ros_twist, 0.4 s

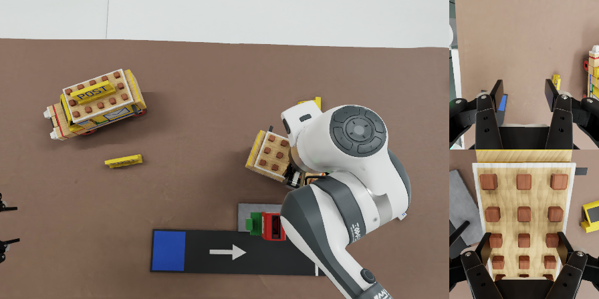R 532 -169 184, 1 -1 -100, 93 -37 1, 78. L 391 410 292, 0 -1 -100, 99 17 0, 57. Camera 450 10 878, 15 -2 -99, 0 -100 2

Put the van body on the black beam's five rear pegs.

right_twist: {linear: {x: 0.000, y: -0.001, z: 0.001}, angular: {x: 0.00, y: 0.00, z: 0.00}}
right_gripper: {position: 0.038}
left_twist: {linear: {x: 0.000, y: 0.000, z: 0.000}, angular: {x: 0.00, y: 0.00, z: 0.00}}
left_gripper: {position: 0.058}
